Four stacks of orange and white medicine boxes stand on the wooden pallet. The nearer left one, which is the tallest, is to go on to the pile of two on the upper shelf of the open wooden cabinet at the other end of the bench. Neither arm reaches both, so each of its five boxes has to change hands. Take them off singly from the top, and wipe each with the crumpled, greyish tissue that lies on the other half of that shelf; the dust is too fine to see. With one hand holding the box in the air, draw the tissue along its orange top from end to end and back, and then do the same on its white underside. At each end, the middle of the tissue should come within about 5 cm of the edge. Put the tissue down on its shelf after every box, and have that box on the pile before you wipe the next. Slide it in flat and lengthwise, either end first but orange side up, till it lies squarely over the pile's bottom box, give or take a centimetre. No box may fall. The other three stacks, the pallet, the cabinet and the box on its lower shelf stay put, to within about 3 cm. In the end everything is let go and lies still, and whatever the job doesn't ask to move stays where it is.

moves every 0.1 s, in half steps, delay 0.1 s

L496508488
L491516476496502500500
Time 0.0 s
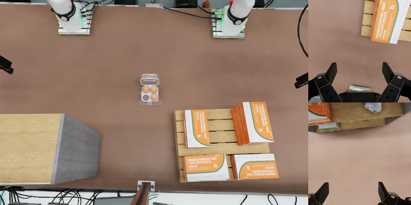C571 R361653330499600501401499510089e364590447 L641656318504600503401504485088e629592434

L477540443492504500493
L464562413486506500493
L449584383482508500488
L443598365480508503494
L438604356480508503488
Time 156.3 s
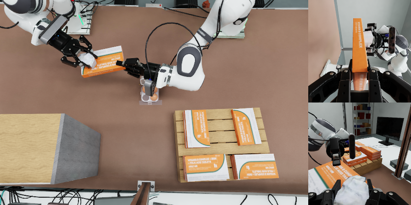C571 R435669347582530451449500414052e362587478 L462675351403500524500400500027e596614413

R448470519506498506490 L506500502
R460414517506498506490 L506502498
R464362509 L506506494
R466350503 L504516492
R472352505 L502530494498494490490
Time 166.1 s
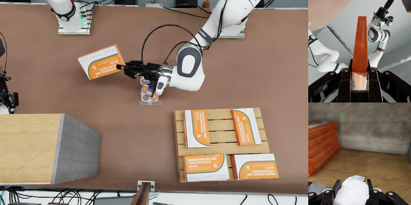C571 R345693288526536410404502473051e362598431 L462676350403501523484427434025e598615410

R500528362502516502490 L502492504375504533490
R499536392502512502490 L502492504393504529490
R496542422500510502490 L504492504411504524490
R493534456500508502490 L504488506444506517490
R493520478500508502490 L504486506470508511490
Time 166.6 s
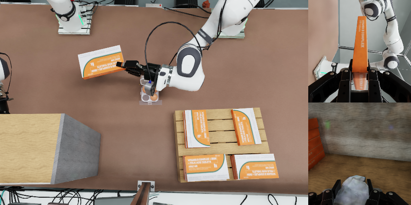C571 R346699270521537409403502478051e365607417 L462676350403501523497401490025e598615411

R494502492500506502490 L506480508486512504490
R494496498500506502490 L506476508494518502490
R494498502500506502527 L508470510496524500490
R494498502500504502527 L508464510500530500490
R496484510500504502533 L508462510504534498490
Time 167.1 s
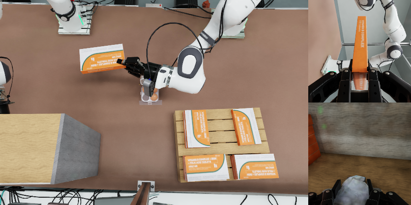C571 R345700268520537409402503480054e366609415 L463672352405502532499400502025e598616410

R496470518500502504528 L506460508504536498490
R495458558500498504519 L504466506504532498490
R497448598500494502506 L502472504504528498490
R498458644500488502500 L500480504506520498490
R505468678500482502500 L498486504506516500490
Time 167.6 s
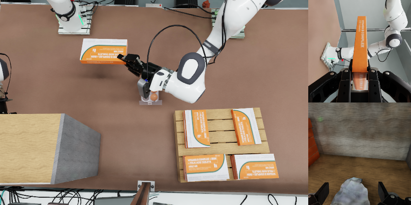C571 R343697272518537409402502482089e365606419 L465666353413504549498400504025e597621406

R527470695506472494500 L498492504506512500490
R547472701514464488500 L500494504506508500490
R580462674527458475500 L500494504506506498490
R604452645537456465500 L502494504504504498490
R619448619545456459495 L502492504504504498490
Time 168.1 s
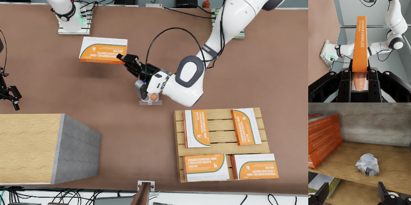C571 R346693300534545417406509467089e361594438 L465665353415503552498400503025e595624405

R621450605551456459495 L502494504
R617458599553456461493 L502496502
R609464599555458461500
R602464595557458463500
R598464592557456463500
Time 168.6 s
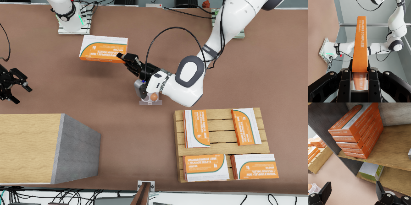C571 R371683318569553450427548451082e360590448 L465664354416503554497400502025e595624405

R596464590559456464495
R592470586559456466495
R590478582561454468493
R588482578561454468500
R588482578563454468500
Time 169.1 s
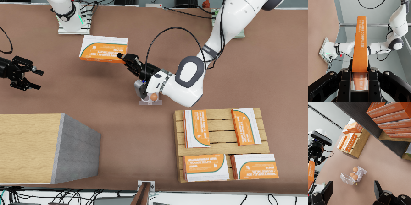C571 R389674331589544485454577455076e360592444 L465664354416503554497400502025e595624405

R588482576563452468500
R588478578561452468500
R588474576561452468500
R582470568557456469495
R578466562555460469495
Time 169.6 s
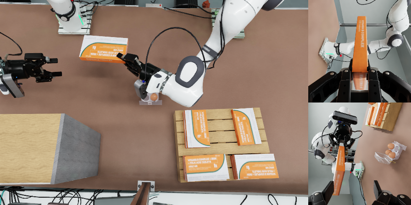C571 R410668347594519527486597481075e362599429 L465664354416503554497400502025e595624405

R555470547543468475494
R535476535534476481500
R513480522524486487500
R498482512516492494500
R490484508512496496500
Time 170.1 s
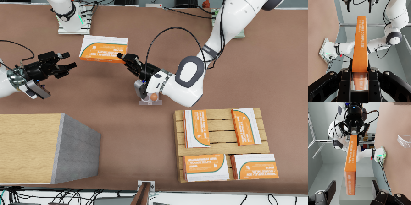C571 R419666352591503542498600496069e364604421 L465664354416503554497400502025e595624405

R490484508510498498500
R490486508508498498500
R492486510508498498500
R494490508506498498500
R498494506
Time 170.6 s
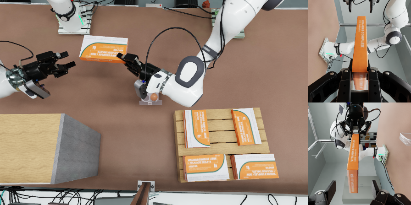C571 R418664352590501543499600499069e364604420 L465664354416503554497400502025e595624405

R500496504
hold
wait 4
R508500508
R518500514
R543498529502502502495
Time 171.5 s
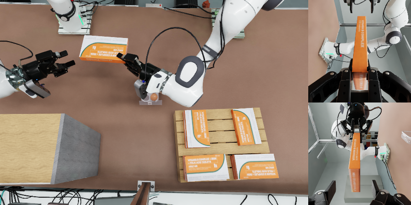C571 R418664353590500544500600500069e363604421 L465664354416503554497400502025e595624405

R565498540502504502495
R581500548502506504487
R589500550500506504492
R575498544498506504489
R557498535498506504500
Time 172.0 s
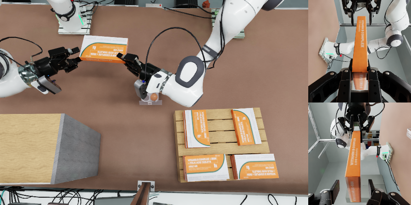C571 R429664359590498544501600502056e366602424 L465664354416503554497400502025e595624405

R533500523498506504500
R514502512498506502500
R506502506498506502500
R504504502498506502500
R504504502498506502460
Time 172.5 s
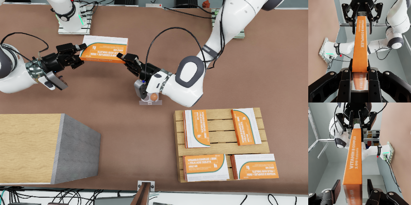C571 R434663362590499544500600502053e367599427 L465664354416503554497400502025e595624405

R504504502498506504460
R504502504498504502460
R504500506498502502464
R502498504498502500474
R502498502498500500475
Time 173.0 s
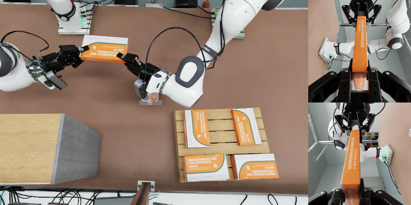C571 R434664362591500542499600502025e367599429 L465664354416503554497400502025e595624405

R502498502498500500476
hold
hold
hold
hold
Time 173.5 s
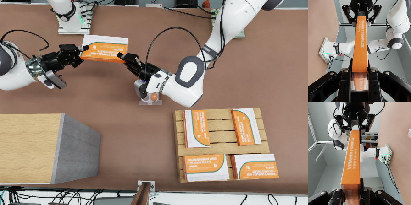C571 R435664362591501541499600501025e367598430 L465664354416503554497400502025e595624405

L498502498500500500514
L498502498500500500512
L498502498500500500512
L498502498500500500507
hold
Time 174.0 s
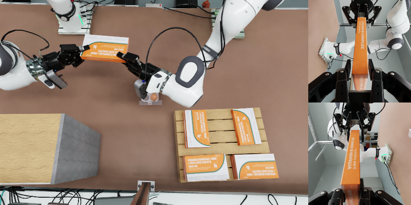C571 R435664363591501542499600501025e367598430 L465664354416503554497400502037e595624405

R494500496
R494500496
R494500496
R494500496
R496500498
hold
L512500494
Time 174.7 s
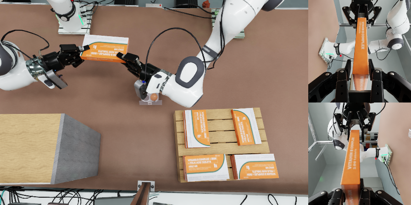C571 R435664362591501542499600501025e367598430 L465664353416503554498400502037e595624404

L526500485
L561498464500500498513
L595498446500500498513
R496498496502504500490 L634504429496498488519
R490494492502512498490 L658512420491496480507
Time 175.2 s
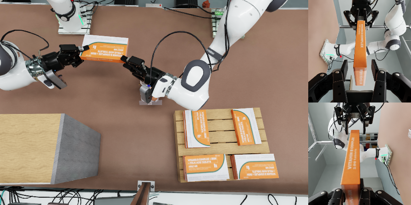C571 R435664362591501541499600501025e367598430 L472664347415503552498400502050e598624403

R472494483500530498490 L670518422487490466505
R457494475500548500490 L672518430485486456500
R439494470500564502490 L671516440483482448500
R429490472500574502490 L671518446483480444500
R425488476500578502490 L671522446483478442500
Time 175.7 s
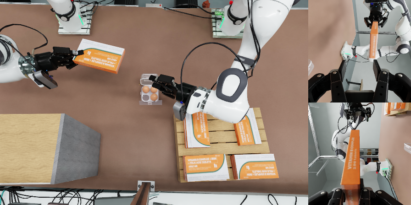C571 R427664354599499515501600501025e364594439 L504670326413528542475404511056e609619403

R427488478498578500490 L671526444483476444500
R427490480498578500490 L673528440483474444500
R429492480498578500490 L672528438483474446500
R427492478500576500490 L672528438483474446500
R425490478500576500490 L674526437483474446500
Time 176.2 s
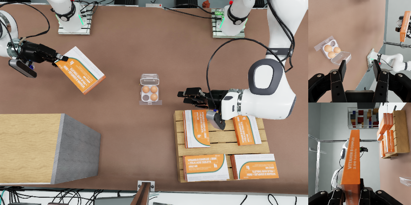C571 R414663347595499468502600501025e361588459 L531675311422557525446418517056e614612408

R425490478498576502490 L674526437483474446500
R427490478498574502490 L674524435483474448500
R431492472498572502490 L674522435483474448500
R435492462498570502490 L672520434483474448500
R456496429498550502490 L672518432481474448500
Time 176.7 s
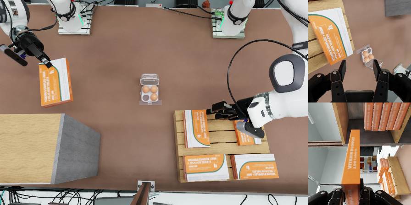C571 R398664339566498425503600500025e361587476 L562682295442581505420442516056e617609410

R477498401498532504490 L670516430481472446500
R495498372498514504490 L670516430481472446500
R504506348500506504490 L670518428481472448500
R512514334 L670524424483474448500
R518520327 L672530420483474448500
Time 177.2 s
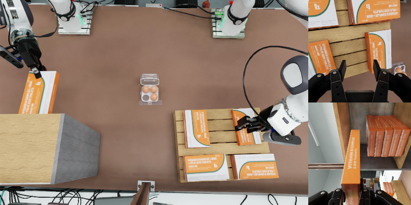C571 R392662324549497413503600498025e363587471 L593686280471595486404472509056e617610409

R520520329 L650558424485476454500
R522516331 L628580431485478460500
R520508357 L587608452491484472500
R519502383 L557624469495490480500
R518500424 L538628483500494488500
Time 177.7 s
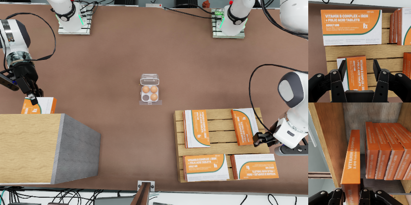C571 R393665299549498413501600498025e365590448 L614700267495597475400495499056e616617403

R515498454 L530624491500494490500
R515496472 L526594497500494494500
R514496482 L520566501500494496500
R514496484 L518528504
R516496484 L518502506
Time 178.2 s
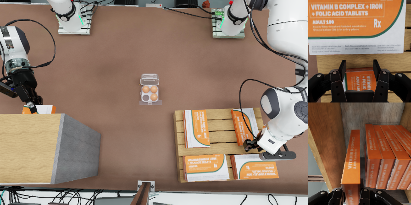C571 R393665293549498413501600498025e365592442 L616723264499597475400499499056e614626397

R514498486 L520488505
R510500488 L520486505
R504504492 L520486507
R500506496 L520486507
R498504498 L518486508
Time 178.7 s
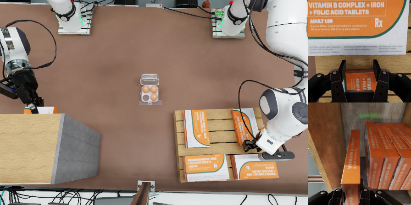C571 R395664291550498413502600499025e366592441 L617724264500597474400499497056e614626396

L514488508
R498498502 L508490510
R498496502 L502496512
R498498504 L500500512
R498498504 L498502510
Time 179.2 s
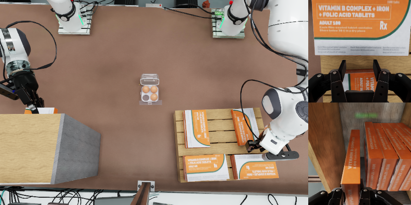C571 R395665291550499413502600499025e366593440 L619722264500596474400499496056e615626397

R498498504 L498502508
R498498504 L496502504
R500498504 L496500502
R500498504
R502498504
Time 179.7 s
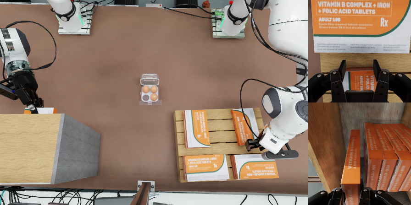C571 R394665291550499413501600499025e366593440 L619722265500597474400499496056e615625397

R502498504
R502498504
R502498504
R500506504 L504510500
R498512504 L504520502
R498520504 L506540502500498498500
R496526504502498500490 L508556500500496498500
R498524504 L506558494
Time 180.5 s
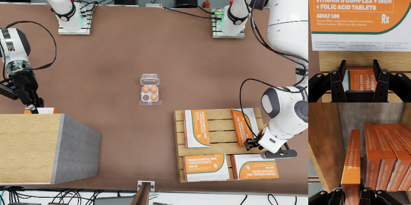C571 R394666291550499413501600500025e366593440 L619724267500597476400499496056e615625397

R498518500 L504556486496494498500
R500514498500498500520 L502542482494496500500
R500510498500498500520 L499530480494498500500
R500510498500500500520 L497520480494498500500
R500510498500500500513 L497516480
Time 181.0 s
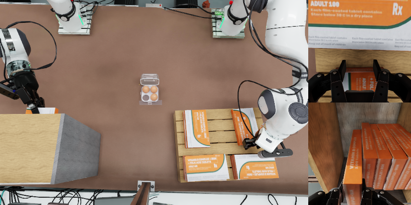C571 R394667292550500413501600500044e366593440 L620730268501597477400500494056e614627396

R498512498 L497514480
R498512498 L497514480
R498510498 L496514484
R498508498 L496512486
L496506490
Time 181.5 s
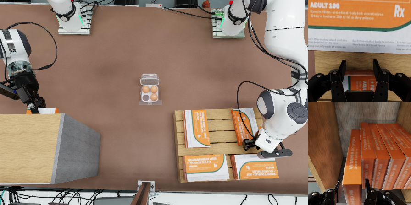C571 R394668292550500413501600501045e366593440 L620732267502597475400500493056e614628396

L496500490
R498496498 L498496492
R498496498 L498492510
R500496498 L499490526
R502492510 L497492550
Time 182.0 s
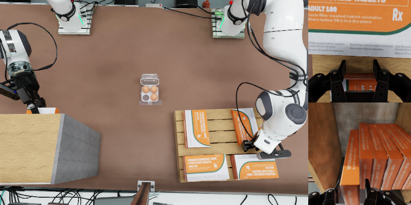C571 R394669292550500413501600501045e366593439 L619732265502596474400500493056e614628395

R505488520 L496490574
R511488548 L494490594
R516488574 L493486610
R518490582 L495488610
R518490580 L497490604
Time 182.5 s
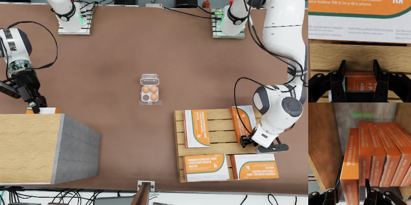C571 R395669295550500414501600501045e366592441 L618733272502596472400500492056e613623399

R512490560 L500492584
R509490542 L504494564
R507490526498502498490 L503494548
R504492518498504498490 L505494538
R504492514498504498490 L503494536
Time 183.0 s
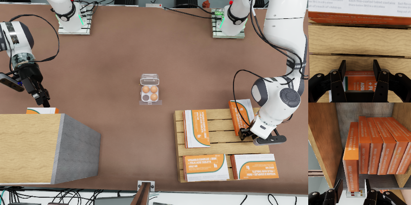C571 R396669302551501414501600501040e365590447 L618733279501596473400499492056e613617403

R504492514 L503492534
R504490514 L503494532
R504490512 L503496528
R502492508 L505500520
R500496504 L504502510
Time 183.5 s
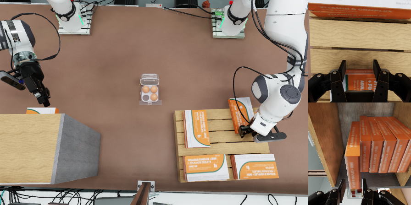C571 R397668304550499413502600500034e365590448 L618731283501597474400499492056e613615405

L504504502
R498504496 L504506496
R498506496502500502470 L502496494
R500506496502500502470 L502488492
R500504484502500502471 L502466488
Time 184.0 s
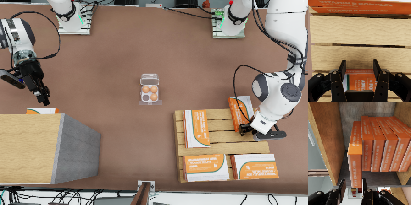C571 R397667304550499413502600500018e365590449 L618731284501597474400499493056e613613407

R499504474500500502486 L502442486
R501502454 L502418498496496508500
R500504436 L502400512494492516500
R502508420 L507420542489486528500
R504514412 L508448570485482538500
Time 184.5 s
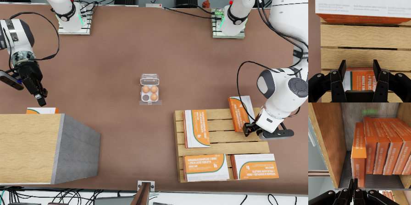C571 R396666301550498413501600499005e365590448 L619721283499596470400497492056e615609410

R504518416 L508472590481480546500
R506520424506498498496 L509486598479480547500
R505520444506498498514 L509486598477478547500
R505518460506498496500 L508480594477478545500
R503514472506498498500 L508476590475478545500
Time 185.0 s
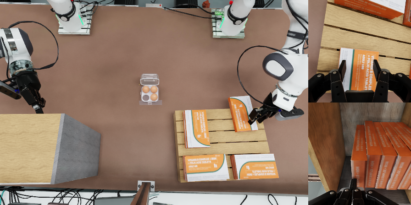C571 R396666291549498413500600498007e366593440 L621717298478588458407468482056e623599422

R503512480506498498491 L508472584475478545500
R504512482506498498486 L510468580475478545500
R504512482504498496486 L508468578475478545500
R504510484 L504464574473480547500
R504510488 L504460572471480549500
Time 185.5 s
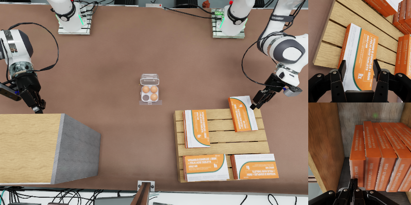C571 R397667289549499413501600499004e367593439 L625717317463571440424440476056e629592435

R502508506502498500506 L504456570471478549500
R501502526502498500506 L510454568469478549500
R494498570500498506525 L512452568469476549500
R487496610498498510519 L514452566467476549500
R457504609493496532529 L515462558467476547500
